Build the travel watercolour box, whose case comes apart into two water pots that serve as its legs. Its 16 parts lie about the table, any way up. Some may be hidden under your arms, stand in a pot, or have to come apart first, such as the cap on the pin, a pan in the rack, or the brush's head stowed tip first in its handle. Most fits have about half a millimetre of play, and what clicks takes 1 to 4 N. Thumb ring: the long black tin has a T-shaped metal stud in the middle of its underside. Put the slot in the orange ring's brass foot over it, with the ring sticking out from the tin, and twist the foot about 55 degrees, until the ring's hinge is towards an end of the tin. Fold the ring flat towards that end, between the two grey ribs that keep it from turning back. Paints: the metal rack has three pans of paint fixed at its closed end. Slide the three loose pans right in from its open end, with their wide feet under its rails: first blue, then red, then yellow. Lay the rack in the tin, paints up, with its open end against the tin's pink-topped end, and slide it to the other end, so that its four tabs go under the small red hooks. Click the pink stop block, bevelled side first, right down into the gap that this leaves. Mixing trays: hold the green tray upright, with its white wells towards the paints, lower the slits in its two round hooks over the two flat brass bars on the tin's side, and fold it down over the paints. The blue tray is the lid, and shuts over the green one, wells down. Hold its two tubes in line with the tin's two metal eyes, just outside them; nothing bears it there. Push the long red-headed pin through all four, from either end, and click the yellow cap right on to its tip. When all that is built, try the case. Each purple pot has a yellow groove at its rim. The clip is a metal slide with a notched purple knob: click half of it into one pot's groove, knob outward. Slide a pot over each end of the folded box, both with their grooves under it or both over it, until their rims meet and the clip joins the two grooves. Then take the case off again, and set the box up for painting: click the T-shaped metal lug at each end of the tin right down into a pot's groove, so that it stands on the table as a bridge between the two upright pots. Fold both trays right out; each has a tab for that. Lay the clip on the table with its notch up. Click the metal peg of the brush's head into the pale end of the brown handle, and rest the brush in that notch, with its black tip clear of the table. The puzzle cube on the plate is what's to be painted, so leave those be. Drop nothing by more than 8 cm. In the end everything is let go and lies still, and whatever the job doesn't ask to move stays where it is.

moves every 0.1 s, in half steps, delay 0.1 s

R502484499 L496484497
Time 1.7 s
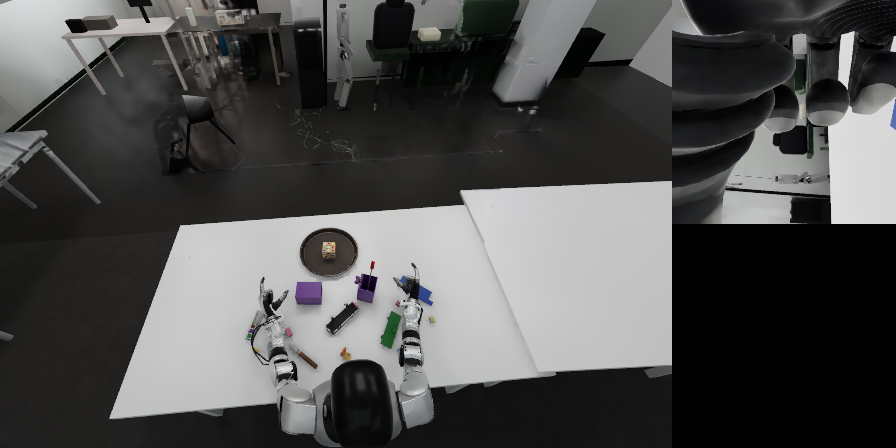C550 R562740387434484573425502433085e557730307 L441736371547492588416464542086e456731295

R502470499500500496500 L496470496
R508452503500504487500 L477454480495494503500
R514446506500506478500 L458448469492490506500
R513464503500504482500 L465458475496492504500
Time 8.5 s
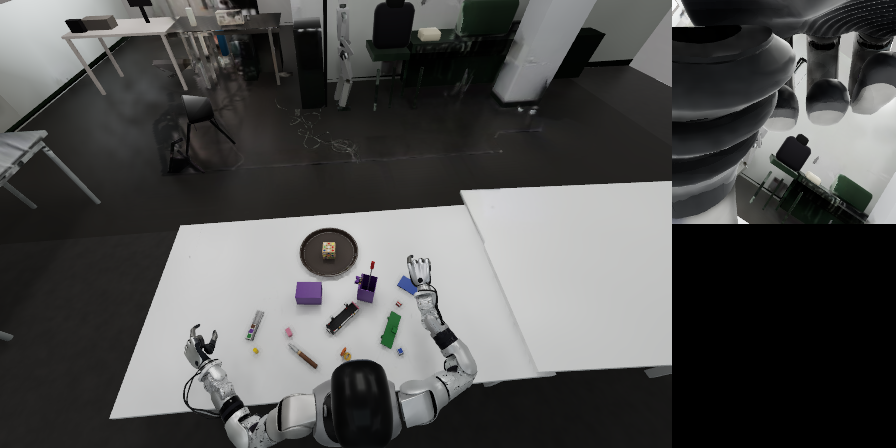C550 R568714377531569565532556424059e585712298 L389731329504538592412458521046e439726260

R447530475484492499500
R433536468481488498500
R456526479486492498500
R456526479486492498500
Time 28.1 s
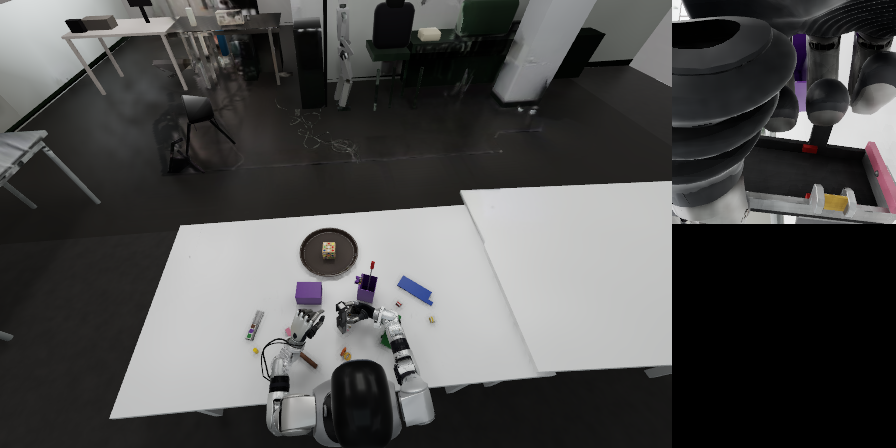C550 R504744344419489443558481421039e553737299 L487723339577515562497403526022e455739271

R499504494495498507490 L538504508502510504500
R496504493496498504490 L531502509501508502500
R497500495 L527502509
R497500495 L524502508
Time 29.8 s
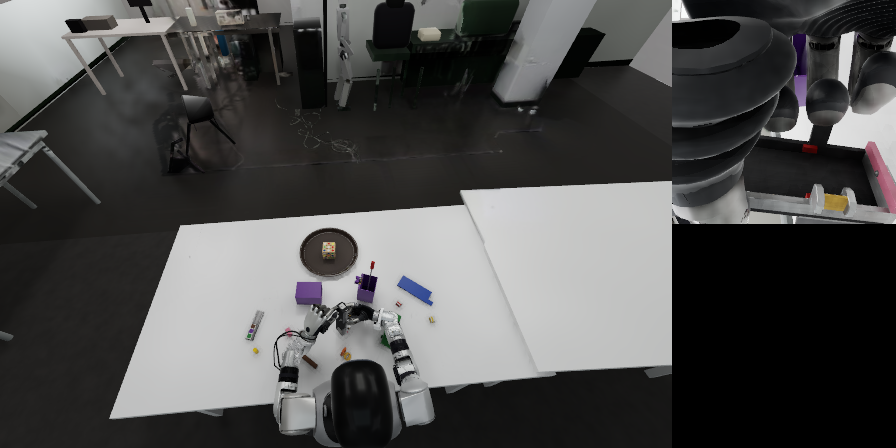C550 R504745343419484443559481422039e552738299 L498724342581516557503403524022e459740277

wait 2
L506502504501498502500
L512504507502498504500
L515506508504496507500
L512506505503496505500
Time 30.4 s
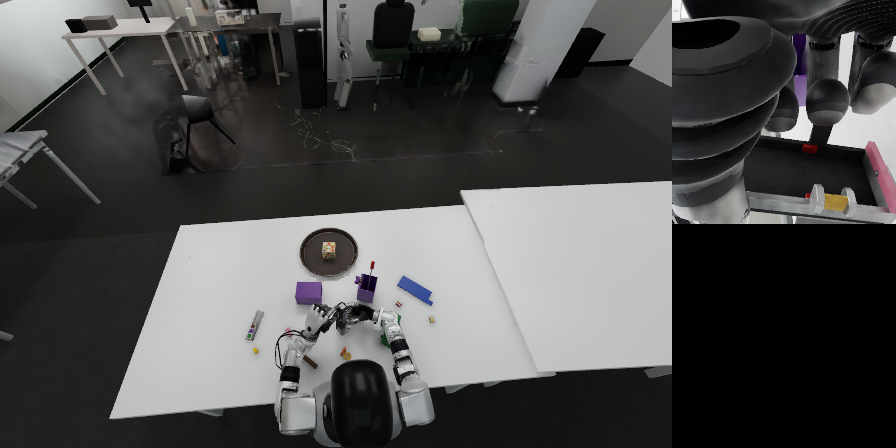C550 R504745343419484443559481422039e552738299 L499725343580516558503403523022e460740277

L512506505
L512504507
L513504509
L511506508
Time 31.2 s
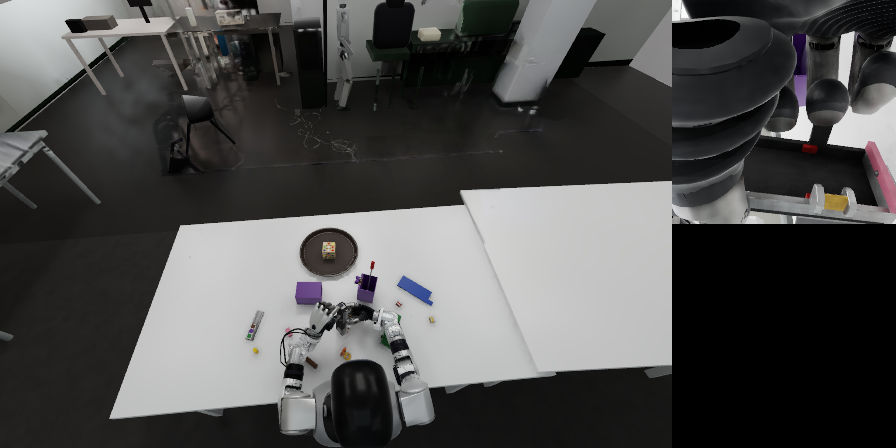C550 R504745343419484443559481422039e552738299 L502726345579517559504403523016e462741279

L500498500502500499492
L498498501502498499492
L498498501500500500492
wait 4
R500500500500500500520
R500498500503500501520
R510500506503500501515
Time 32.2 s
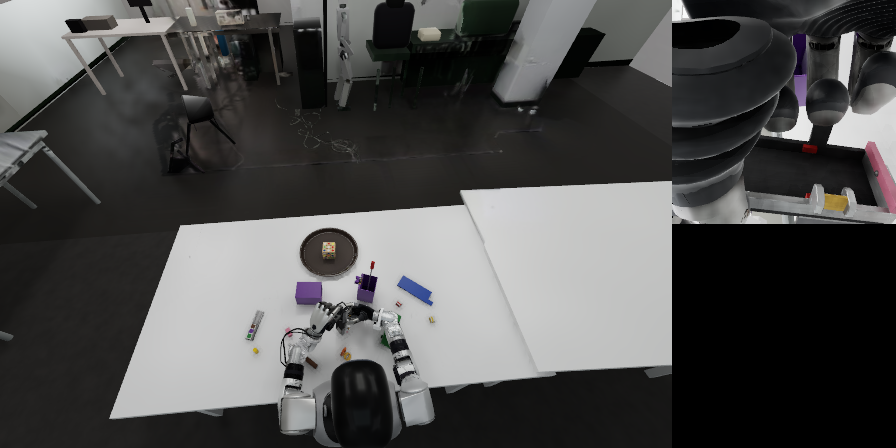C550 R504744343420484443559481422044e552738299 L502726345579518558505403523010e462740279

R518502513
R520502517
R513498513
R511496513
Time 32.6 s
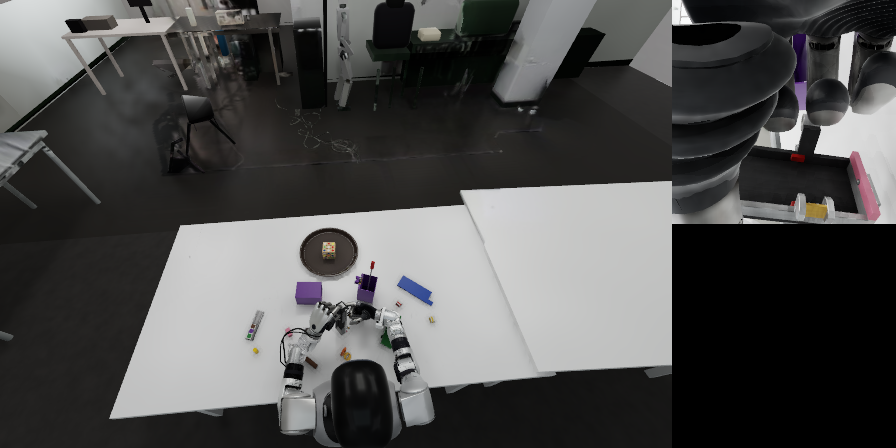C550 R507746344420485442560481422051e553736301 L502726345579518559505403523010e462740279

R512496512
R513496513
R513496513
R513494513
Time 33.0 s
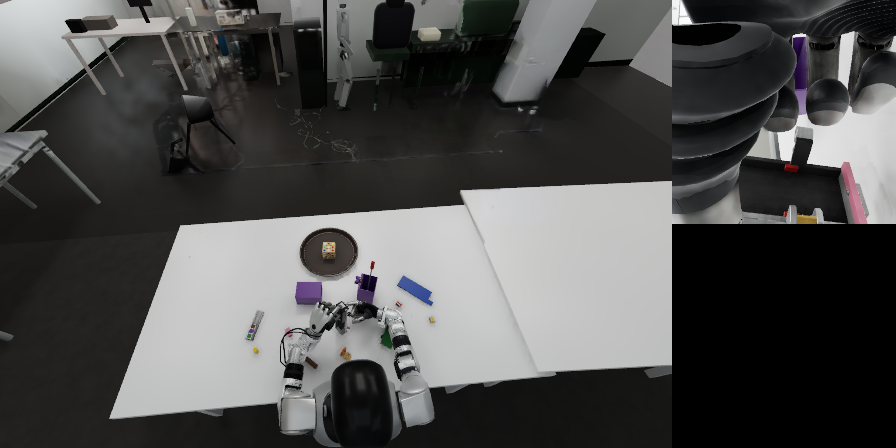C550 R509747346420485442560481422051e553735302 L502726345579518559505403523010e462740279

R510494511
R504492507
R501490506
R501490506
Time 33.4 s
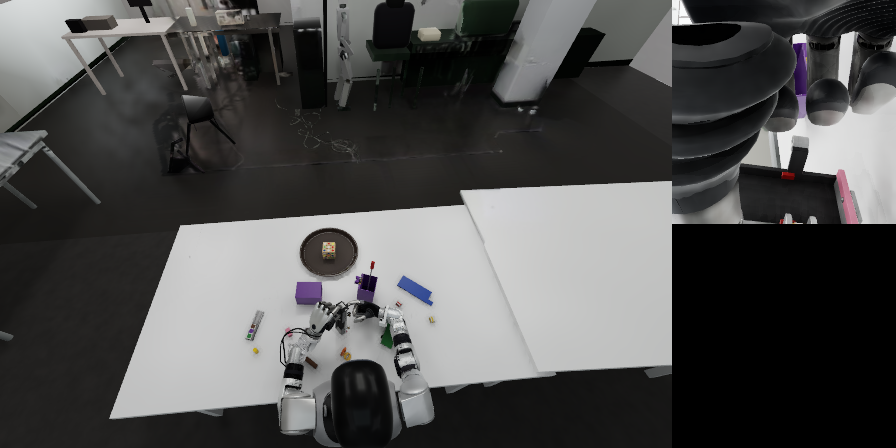C550 R510747347420485442560481422051e553734304 L502726345579518559505403523010e462740279

R501490506
R501490506
R500492504
R499496503
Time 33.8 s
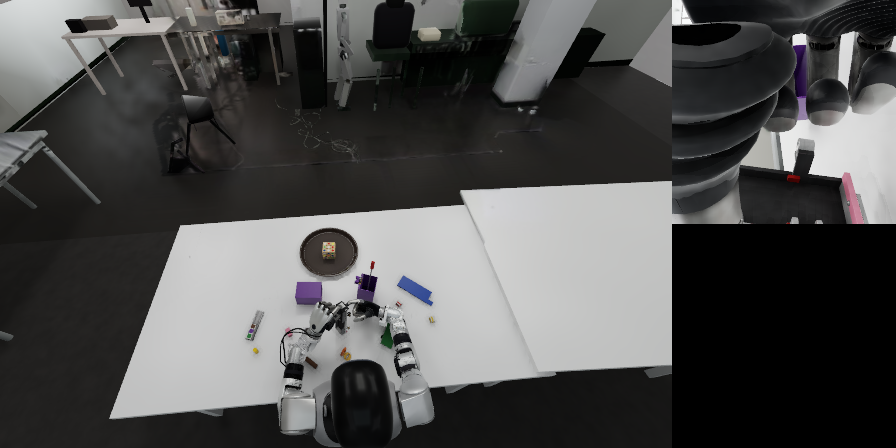C550 R510746347420484442560482422051e553734304 L502726345579518559505403523010e462740279

hold
hold
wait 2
R506486499 L484484499498500505493
R513472498 L468466498495502512493
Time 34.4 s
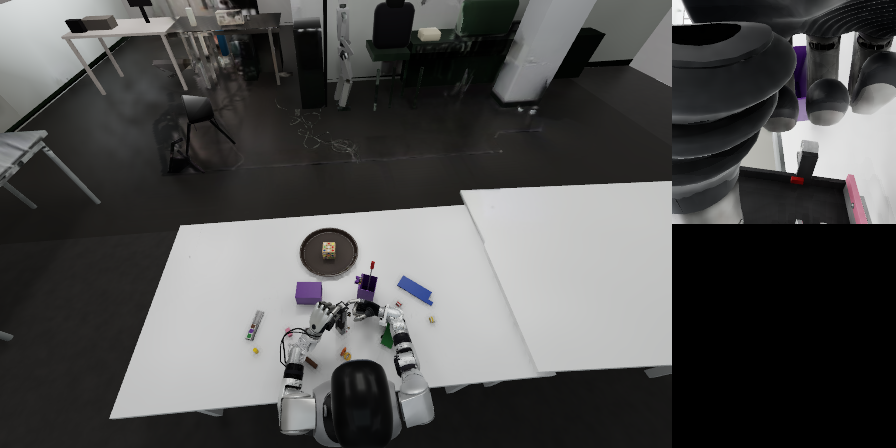C550 R510745347420484442560482422051e554734304 L502726345579519558506403523010e461740279

R538456499 L449448501492500520493
R559450502 L443440502489498528493
R569448504 L453448503489498528493
R568450502 L464458504489498523493
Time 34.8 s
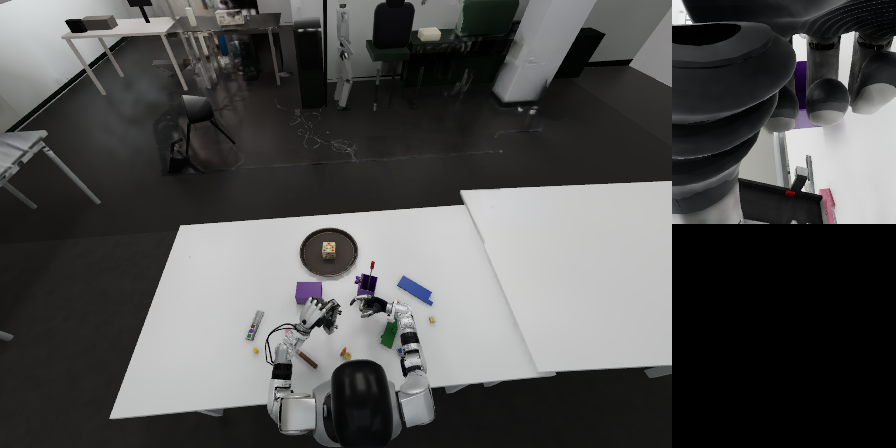C550 R518738348419486443559482421051e559733303 L494719345575534556521407529010e454737279

R566452503 L470470508488496521493
R566450503 L476478510489496523493
R565450506 L482482509489496523493
R567450505 L484486508489496523493
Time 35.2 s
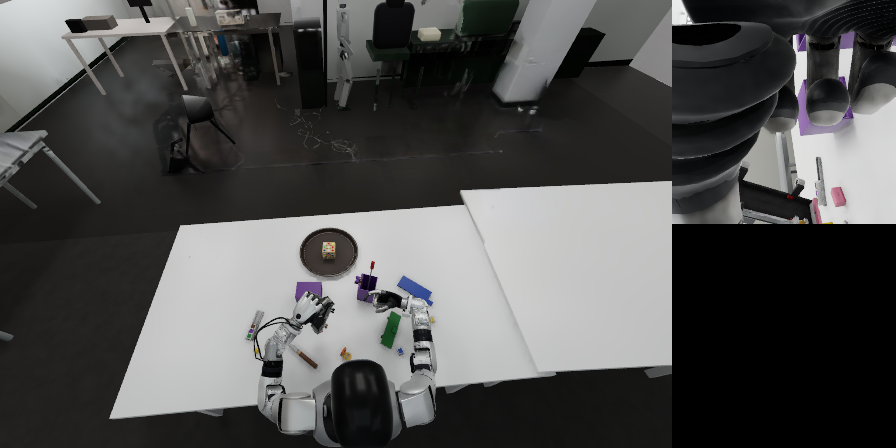C550 R530729349420485443559482422051e566729304 L491715346568550553536414535010e448733281

R568450506 L487490509489496523493
R568452506498500501500 L489494510487496524493
R568452506 L492496511487496524493
R531454505 L499504512486498529493
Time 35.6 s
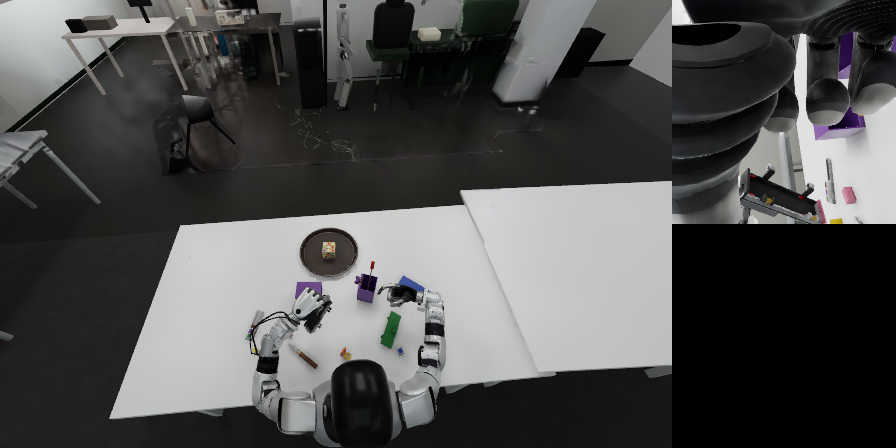C550 R541720351420486442560483422051e571723306 L490714347559564550549423541010e445729284

R496458502 L502508513486496534493
R463474498e513500489 L507516514483496538493
R454490496e509506487 L512522514483496538493
R466502495 L517532516481496538493
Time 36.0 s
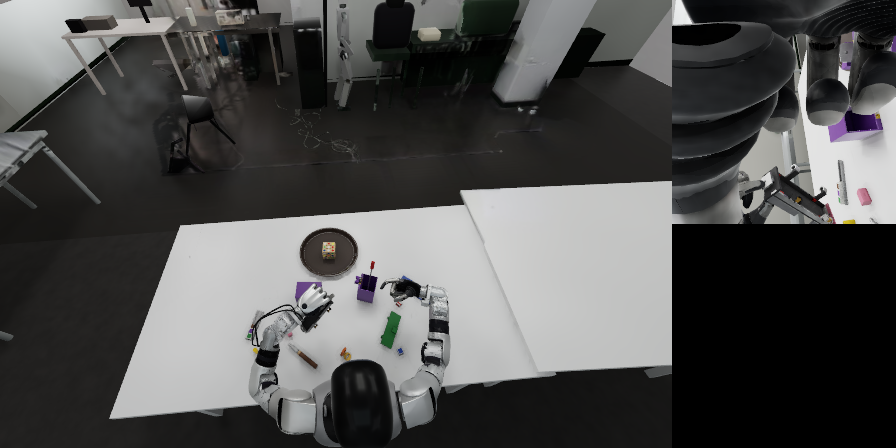C550 R541713351420485442560483421052e573720307 L492716348543579543564439547010e443725289

R482502495 L521540519482494540493
L526550521483492542493
R502504499 L531558522482492540493
R504504500 L534566523485492537493
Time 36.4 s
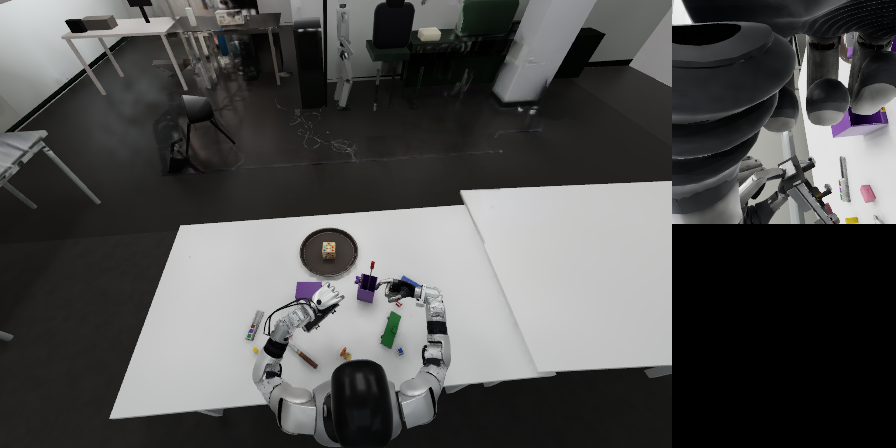C550 R537713351420485442560483422052e573720306 L498723349523591534577461551010e446722296

R504504500 L534568523486492534493
R503504501 L529560522490492529493
L529558522491492527493
L530562521492492524493
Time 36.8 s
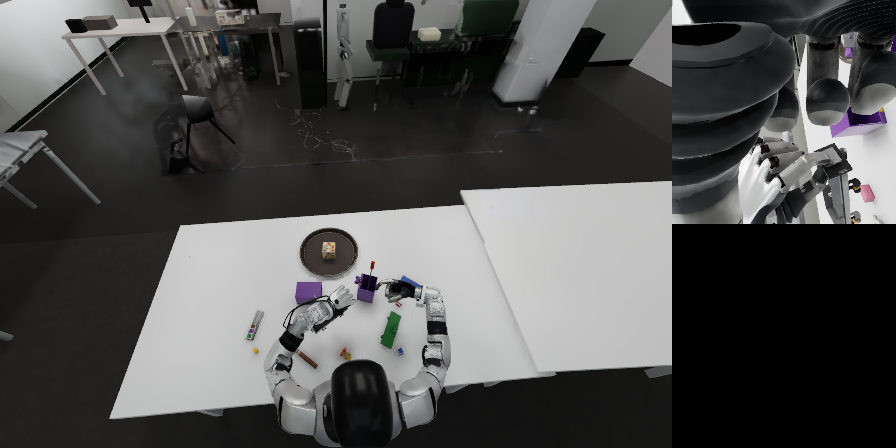C550 R537714351420485442560483422052e573720306 L507734351505596526582481553010e454722302

L533566522494492523493
Re510492497 L517544521496492515493
Re510492497 L515540522497494513493
L521540519499494512493
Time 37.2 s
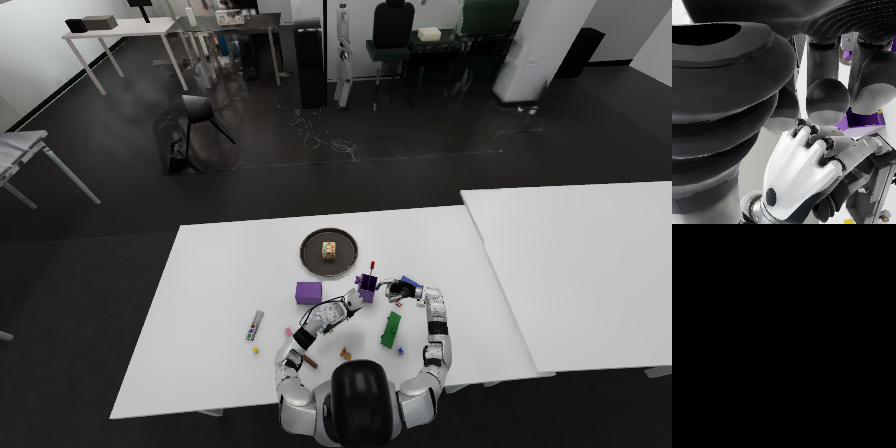C550 R538714351420485442559482422052e574720306 L513744352494598521583493555010e461724305

L525544519499494512493
L513530518502494508493
L506524517503496505493
L506522513
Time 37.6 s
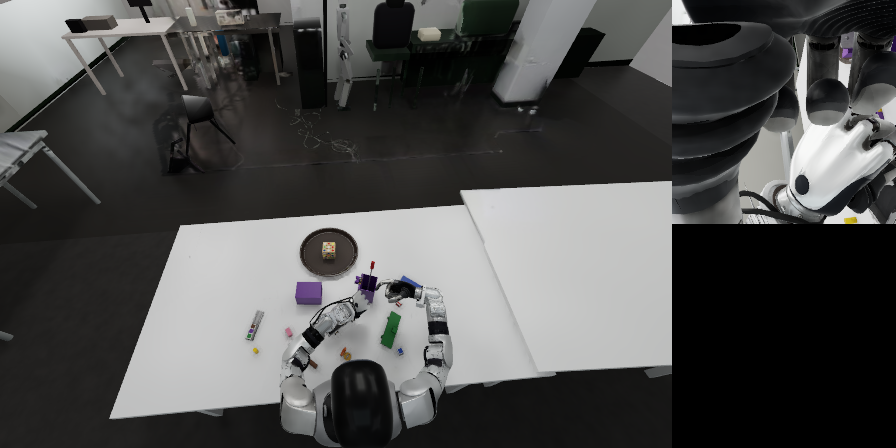C550 R537714351420485442560482422052e574720306 L518752353489598519583499555010e466724306

L506520513
L504514512501496502493
L499514512
L496514511
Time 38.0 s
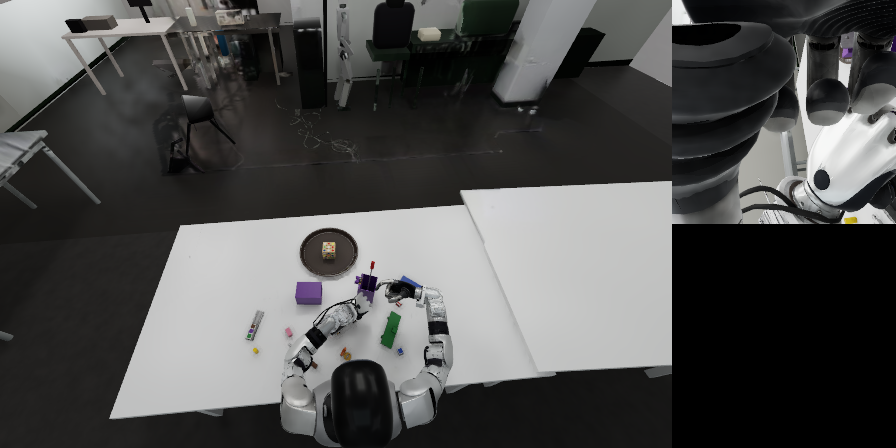C550 R537714351420484442560482422052e574719305 L519755354488597519583500555010e468725306

L495510512
L494512510
L494514510
L495508509
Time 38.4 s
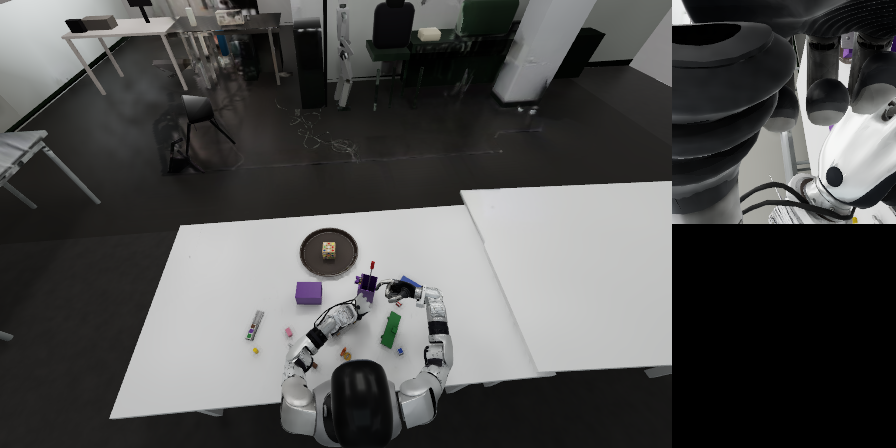C550 R537714351420485442560482422052e574719306 L519758354488597519583500555010e468725306

L495502509
L495498509503496501521
L495498509503496501521
L495498509503496501513
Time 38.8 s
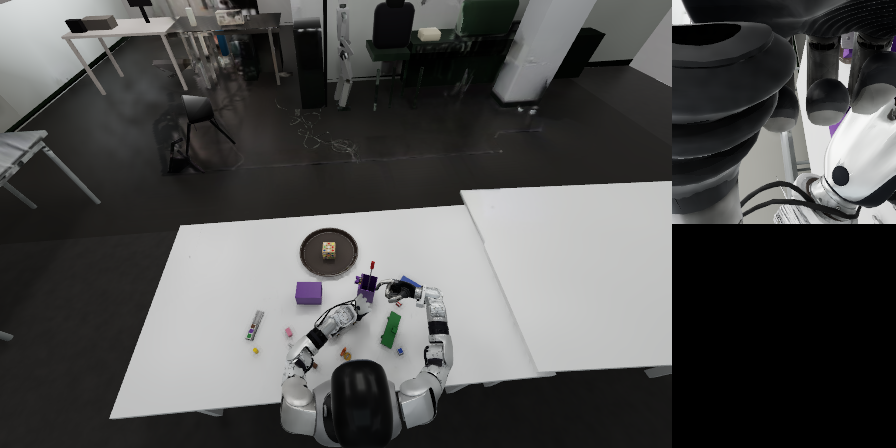C550 R537714351420485442560482422052e574719306 L519759354488597519583500555017e469726306

L495498507
L494500505
L496500504
hold
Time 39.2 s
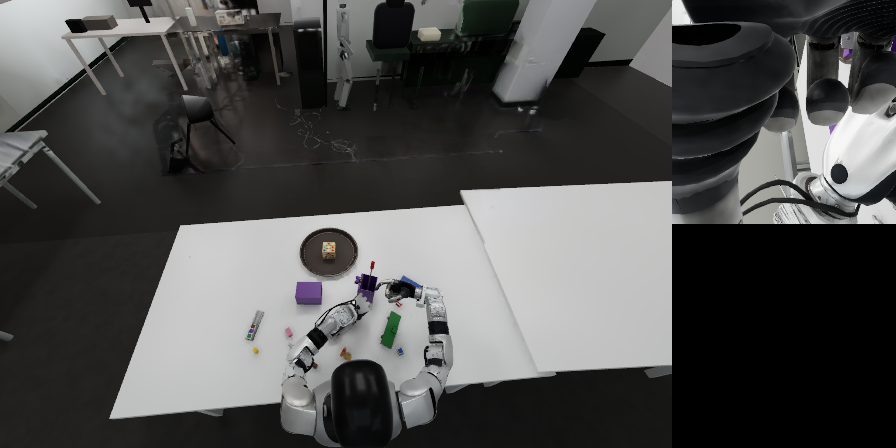C550 R537714351420485442560482422052e574719306 L519759355487597520583499556023e469725306

hold
hold
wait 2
R497504495505502493500 L503484496
R494506492508506485500 L507468492
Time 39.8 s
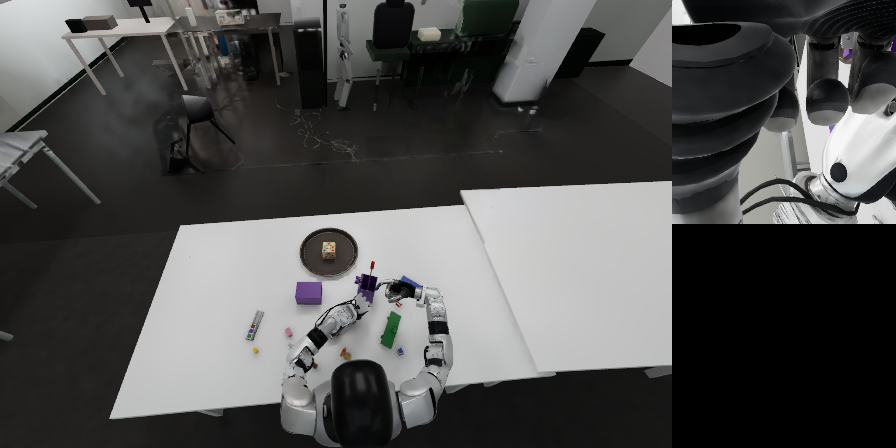C550 R537714351420485442559482422052e575719305 L519759355486597519582500557023e469725306

R487510487512508474500 L503452492
R484514486515510468500 L495446494
R484518486518510464500 L474442497
R484518486519510466500 L461438497500504496500
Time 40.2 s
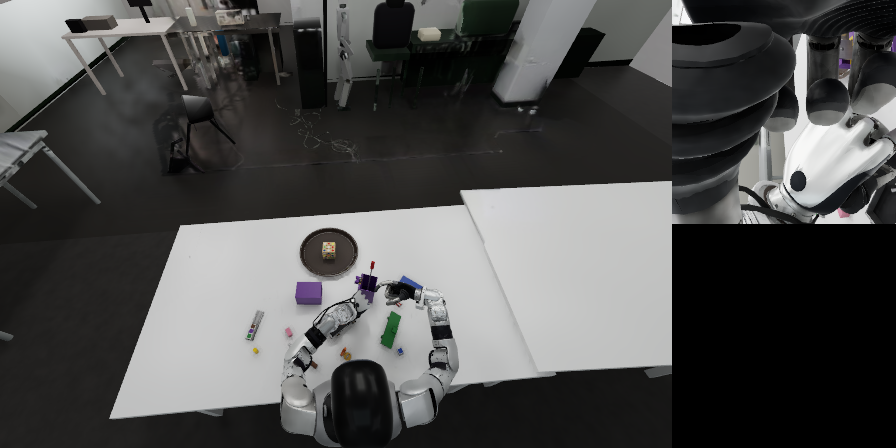C550 R536715349416502446553481417052e578719302 L516752355484597520581501558023e467724306

R488516490516508474500 L463448498500504496500
R490514489515506477500 L460454500500506496500
R493514490517506476500 L449458505500504496500
R492516488516506474500 L439458508
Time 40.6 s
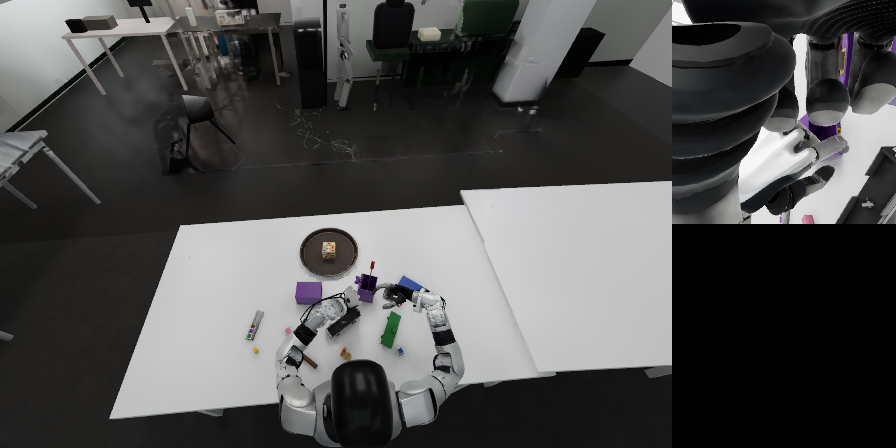C550 R533717347415520451546482413052e580719299 L507745355484597519581502558023e460721307

R491516491519504475500 L439462508502504495500
R491516491521504474500 L437466509502506495500
R493514490522504476500 L438468511502506495500
R493516490523504475500 L435470512499504494500
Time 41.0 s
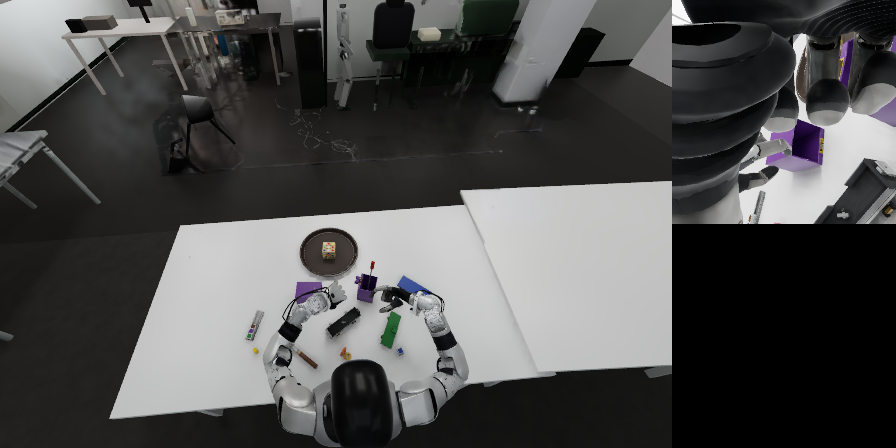C550 R531718345419538456543486411052e582718297 L494739358483597520581502558023e452717305

R493516490527504473500 L432472511499504494500
R496516493522504478500 L449478510499504494500
R496516491525502479500 L459480507501504493500
R493516490530500476500 L463478507502502495500
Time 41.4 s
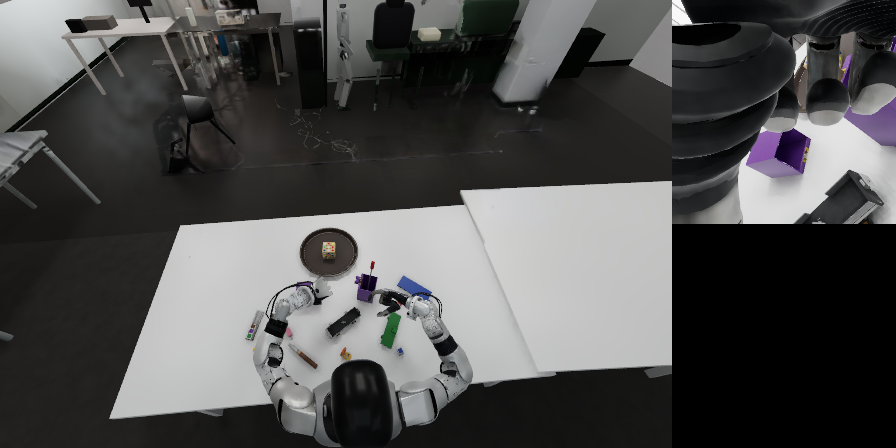C550 R530720343425554463540494409052e584717295 L482736360484597519582502557023e447712304

R489516487538498472500 L473480504
R489516487539496472500 L492486502
R489518487539494474500 L503490501501502493500
R489516487539492474500 L503490501502502495500
